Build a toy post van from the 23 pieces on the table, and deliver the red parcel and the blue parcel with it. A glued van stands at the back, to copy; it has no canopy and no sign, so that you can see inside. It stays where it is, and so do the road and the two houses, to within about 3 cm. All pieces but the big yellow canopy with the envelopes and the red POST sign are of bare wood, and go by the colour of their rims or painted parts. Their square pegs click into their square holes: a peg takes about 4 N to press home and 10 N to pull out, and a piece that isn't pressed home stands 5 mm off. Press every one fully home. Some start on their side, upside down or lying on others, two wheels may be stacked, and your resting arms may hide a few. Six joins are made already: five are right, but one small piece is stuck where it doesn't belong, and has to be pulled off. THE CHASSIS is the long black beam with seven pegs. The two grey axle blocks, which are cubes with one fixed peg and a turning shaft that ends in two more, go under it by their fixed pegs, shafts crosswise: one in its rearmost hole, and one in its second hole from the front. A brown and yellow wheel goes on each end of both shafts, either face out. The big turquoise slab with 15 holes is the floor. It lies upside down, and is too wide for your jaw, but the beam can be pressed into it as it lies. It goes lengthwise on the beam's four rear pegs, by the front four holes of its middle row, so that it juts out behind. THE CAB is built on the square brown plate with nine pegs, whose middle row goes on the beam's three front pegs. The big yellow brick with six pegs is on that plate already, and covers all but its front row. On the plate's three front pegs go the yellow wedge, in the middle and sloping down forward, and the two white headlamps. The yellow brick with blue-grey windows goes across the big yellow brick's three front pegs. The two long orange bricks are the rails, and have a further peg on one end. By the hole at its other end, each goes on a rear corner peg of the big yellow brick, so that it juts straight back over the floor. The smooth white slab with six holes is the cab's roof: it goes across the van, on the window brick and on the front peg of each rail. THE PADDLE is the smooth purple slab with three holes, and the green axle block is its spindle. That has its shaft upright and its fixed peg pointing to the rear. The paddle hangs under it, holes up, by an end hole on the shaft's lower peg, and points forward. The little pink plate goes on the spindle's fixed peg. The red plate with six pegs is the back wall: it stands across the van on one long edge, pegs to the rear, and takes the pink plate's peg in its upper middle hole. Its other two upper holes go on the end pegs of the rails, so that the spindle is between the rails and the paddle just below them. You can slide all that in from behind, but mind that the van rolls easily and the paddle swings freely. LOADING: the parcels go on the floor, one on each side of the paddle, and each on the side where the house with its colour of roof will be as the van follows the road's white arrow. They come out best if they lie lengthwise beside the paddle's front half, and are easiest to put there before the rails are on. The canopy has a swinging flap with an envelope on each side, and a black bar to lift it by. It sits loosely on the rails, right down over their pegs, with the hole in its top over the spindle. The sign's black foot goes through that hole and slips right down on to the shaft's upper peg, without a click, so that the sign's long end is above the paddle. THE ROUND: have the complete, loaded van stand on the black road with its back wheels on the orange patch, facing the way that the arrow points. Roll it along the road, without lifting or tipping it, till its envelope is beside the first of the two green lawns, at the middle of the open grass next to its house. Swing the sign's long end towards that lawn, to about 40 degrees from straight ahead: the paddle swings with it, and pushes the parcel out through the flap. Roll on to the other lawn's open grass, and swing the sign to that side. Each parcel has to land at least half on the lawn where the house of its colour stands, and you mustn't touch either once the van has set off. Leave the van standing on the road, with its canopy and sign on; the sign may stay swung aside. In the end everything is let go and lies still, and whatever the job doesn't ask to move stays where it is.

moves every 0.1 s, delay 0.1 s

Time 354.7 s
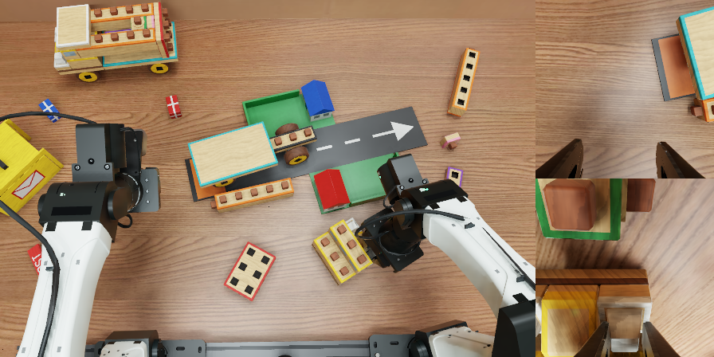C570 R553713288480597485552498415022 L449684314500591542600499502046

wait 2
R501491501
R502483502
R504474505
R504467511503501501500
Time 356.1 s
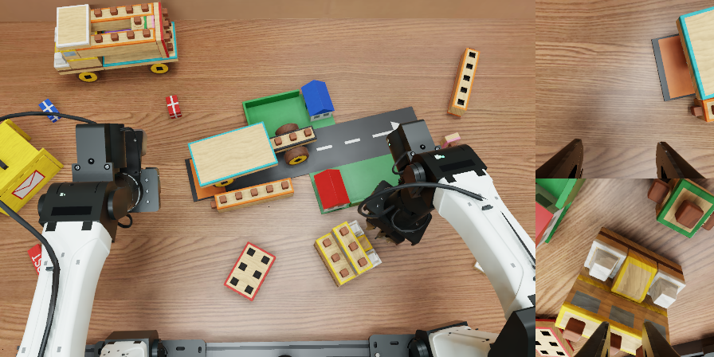C570 R549698299476596487588517456039 L449684314500591542600499502046

R466489535524426518517
R465492535525425518500
R463494535528425519500
R462496535529425519500
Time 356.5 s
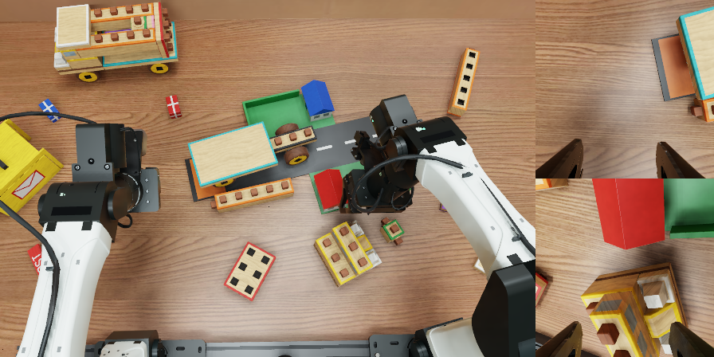C570 R540697308470594487590533529055 L449684314500591542600499502046

R461499533531426519500
R461501533532426520500
R461505530532427519500
R460507529533428519500
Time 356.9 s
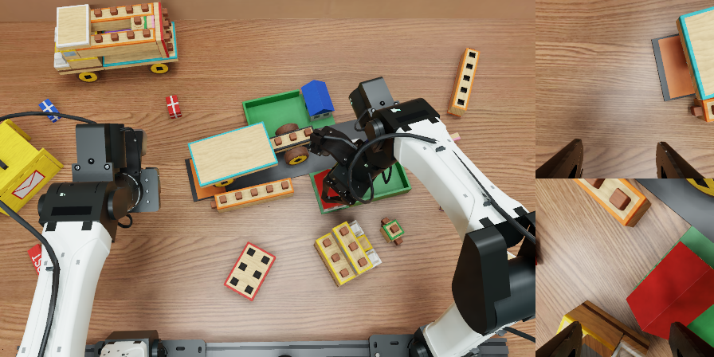C570 R531700318462592489540527587055 L449684314500591542600499502046

R461514523530439517500
R463518518525449516500
R471517509516466511500
R477514504509480508500
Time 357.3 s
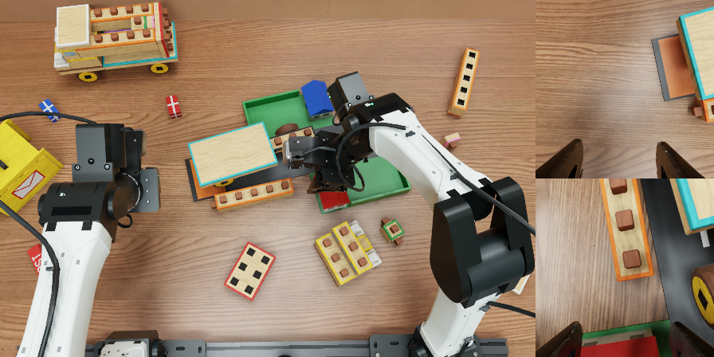C570 R522708323456589490486504599055 L449684314500591542600499502046

R484505502504490506500
R489502499500495504500
R493502498499497503500
R493502499498498503500
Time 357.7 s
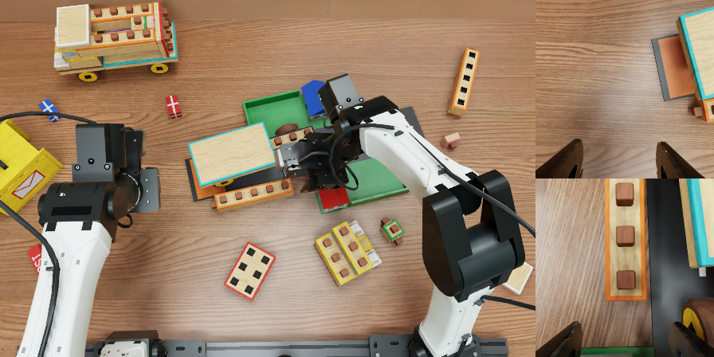C570 R520709324454589491479498598055 L449684314500591542600499502046

R493502499498498503500
R493502499498499503500
R494500500
R495497501
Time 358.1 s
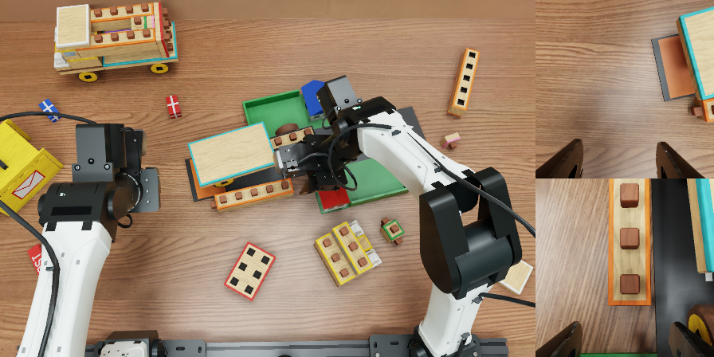C570 R519710324453588489477500597055 L449684314500591542600499502046

R497497502
R498498503
R499498503
R499498503
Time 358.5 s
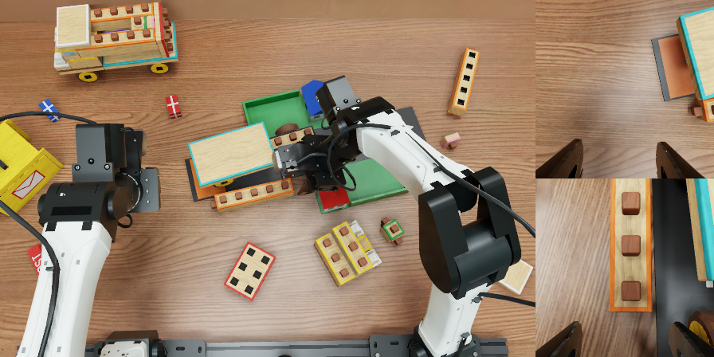C570 R518709324452587489477500597055 L449684314500591542600499502046

R500499502
hold
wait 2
R496507500
R493513499
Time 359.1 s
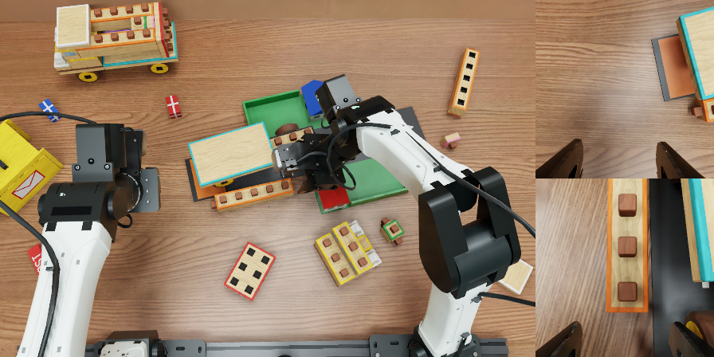C570 R517709325452587490477498597055 L449684314500591542600499502046

R495513496
R497516492496501499500
R498516492496502499500
R498518490496502498500
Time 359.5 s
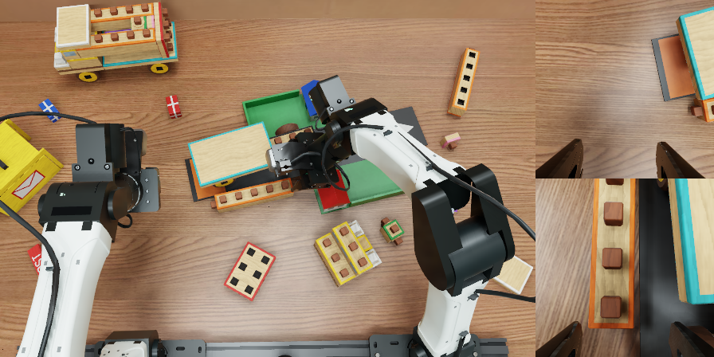C570 R514711326450587493476495597055 L449684314500591542600499502046

R499518488495502498500
R501515488495502498500
R502515489495502498500
R501516490495502498500
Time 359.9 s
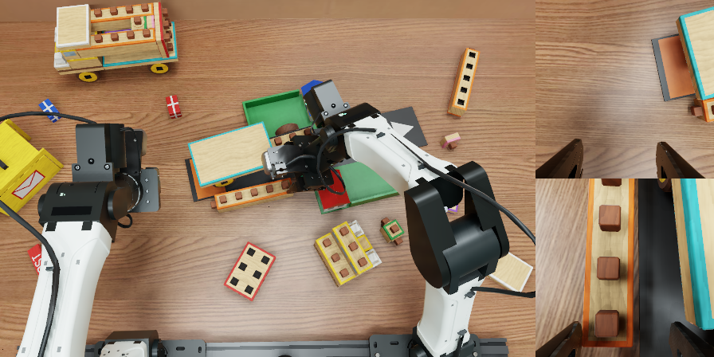C570 R513714326450586492476495597055 L449684314500591542600499502046

R501517489495502498500
R503516490495502497500
R506515490495502497500
R507515491495502496500
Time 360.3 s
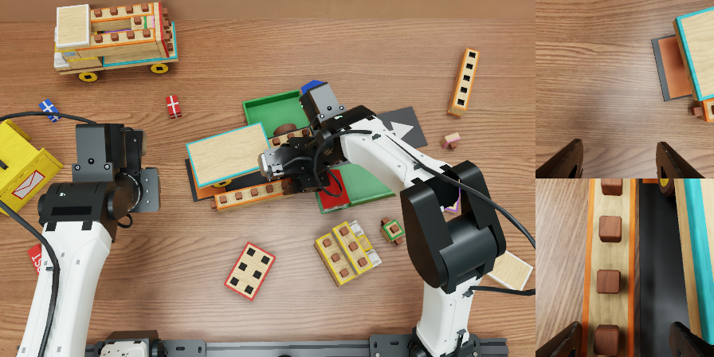C570 R511714325449586492476495597055 L449684314500591542600499502046

R508514491496502496500
R508514492496502496500
R508514492496502496500
R507512493496502496500
R504504497
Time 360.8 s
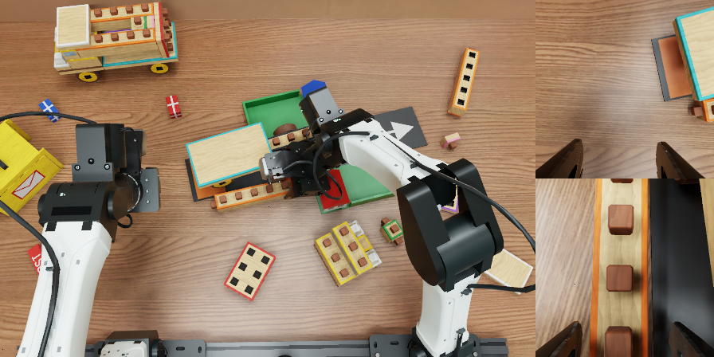C570 R512718323452587489477499597055 L449684314500591542600499502046

R502499500
R501498500
R500498499
R500498499
R500498499
R500498499
R500498500
R500498500
R499498500
R499498500
R499498500501500501460
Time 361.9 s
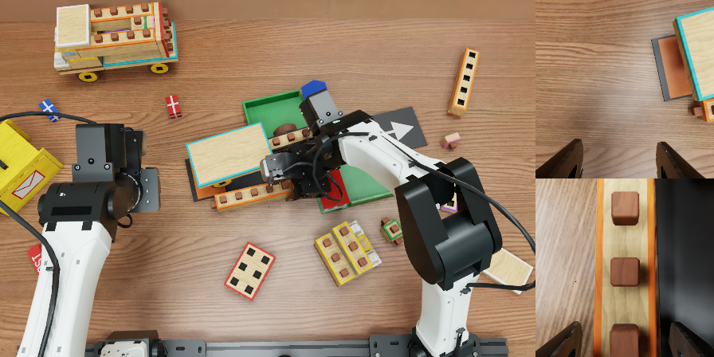C570 R512719323452587489477500597055 L449684314500591542600499502046

R500498501501500501460
R500497500501500501466
R499497500501500501470
R499497500501500501470
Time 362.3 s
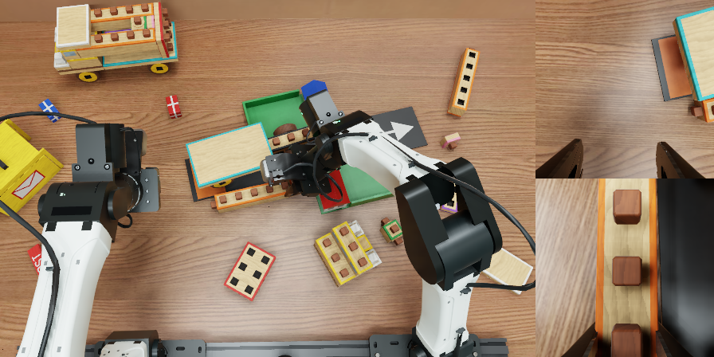C570 R513719323452587489477500597031 L449684314500591542600499502046

R499497501501500501470
R499497501
R499497502
R498497502
R498498502
R498498502
R499498501
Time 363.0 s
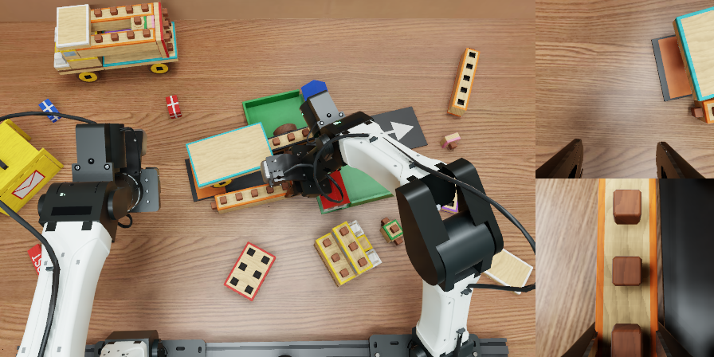C570 R513719322452587489477500597031 L449684314500591542600499502046

R499498501
R499498501
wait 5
R499492500 L486500498500494500500
R498485499 L472500497500489500500
R486478491500497500490 L452500494500481500500
R473475485500494500490 L440500492500477500500
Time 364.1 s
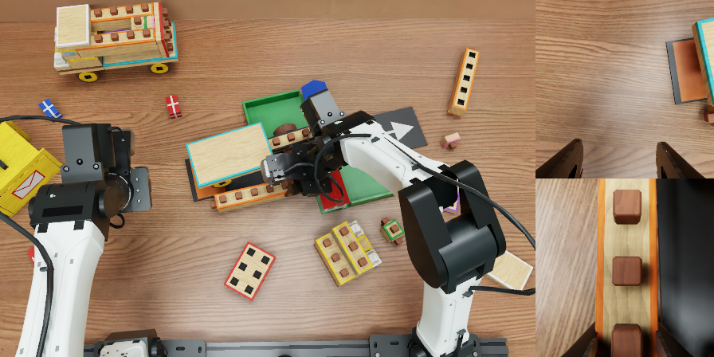C570 R513716322452587489477500597031 L440684313495591542599499514046

R452480474501489500490 L444500493500479500500
R440486466501486500490 L454499496500483501500
R435492459500485500490 L474497501501491501500
R434496459500486499490 L488494503502496501500
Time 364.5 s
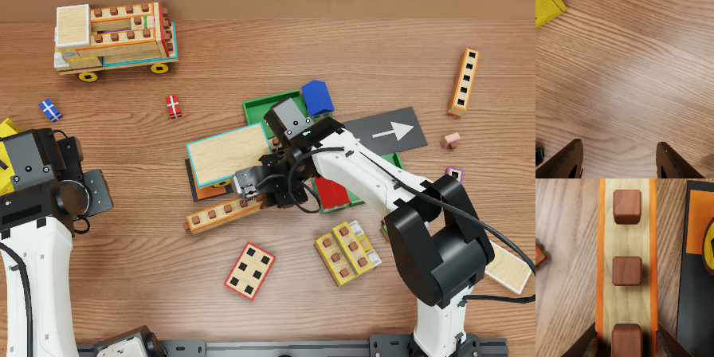C570 R494709310453587483460497592031 L424685310487591538594499535046

R443507465499489498490 L496494503
R452519469497491496490 L497494504
R473528482496495495490 L497495504
R488530494497499495490 L497495504
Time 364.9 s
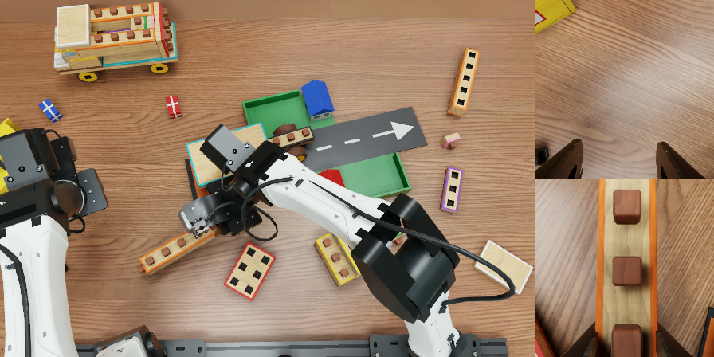C570 R476709297455586476447496585031 L423684311486591539593499536046

R497523502498501496490 L497496502
R498517504499502497490 L498498501
R499515503499501497490
R500515503499501497490
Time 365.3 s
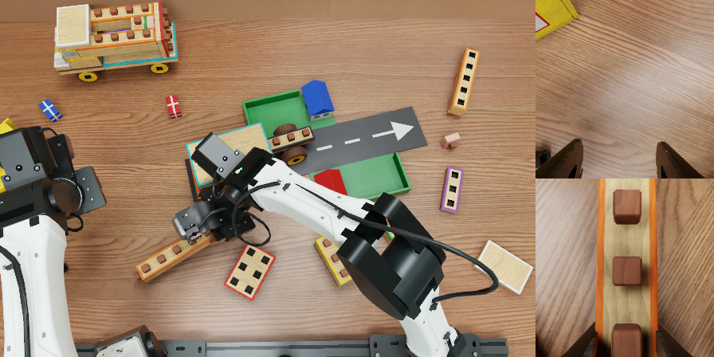C570 R475711298455586476447497585031 L423684311486591540593499536046

R500515502499501496490
R500515502499501496490
R500512503500501497490
R500506503
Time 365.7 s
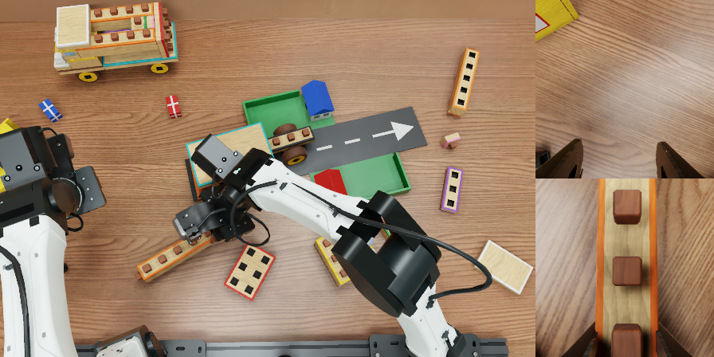C570 R475715298458587475448500585031 L423684311486591540593499536046

R499500503
R499499502
hold
hold
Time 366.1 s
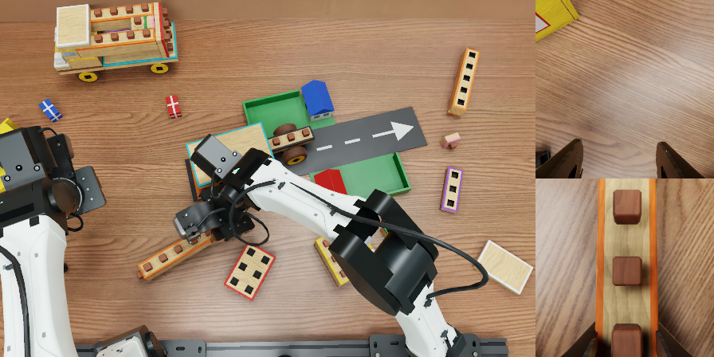C570 R475715298458587476448499586031 L423684311485591540593499536046

hold
R499504500
R498506499500499499490
R499509499
R500508499
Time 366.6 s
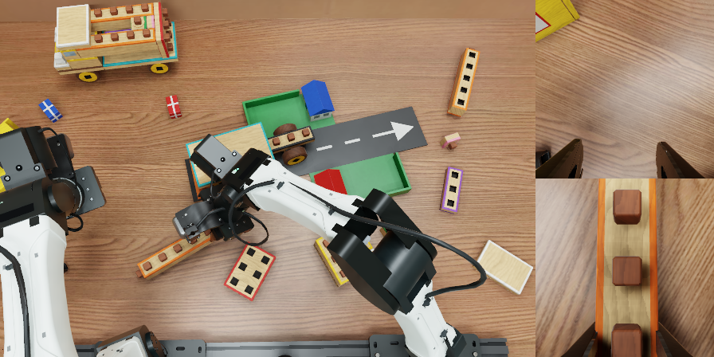C570 R475716299458588476449499586031 L423684311485591540593499536046

R500507498
R499505498
R500505497
R502506497
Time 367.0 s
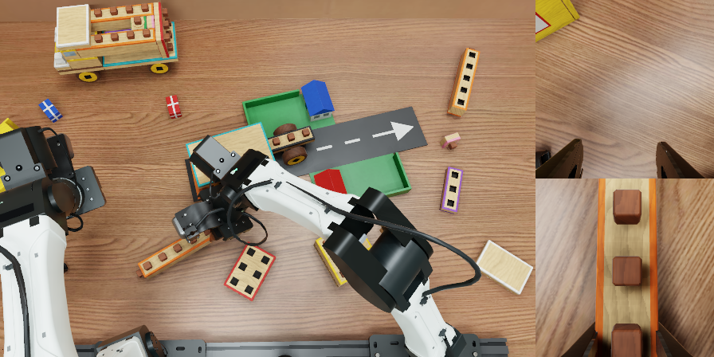C570 R474717299458588476448498586031 L423684311485591540593499536046

R502506497
R502505497
R503505497
R503505496
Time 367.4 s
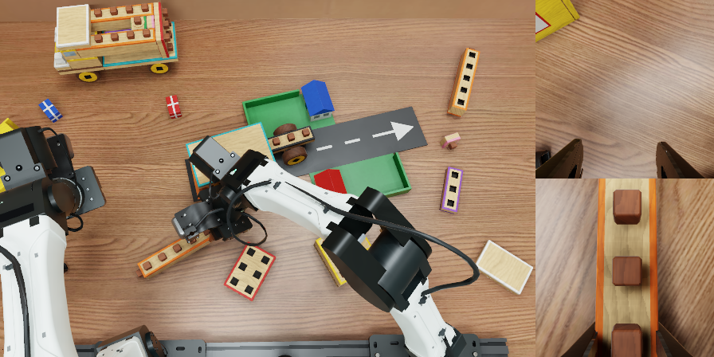C570 R474718299458588476448498586031 L423684311485591540593499536046

R503504496
R503505496
R503504496
R503504496
R503504497
R503504497
R502503498
R502502499
R502502499
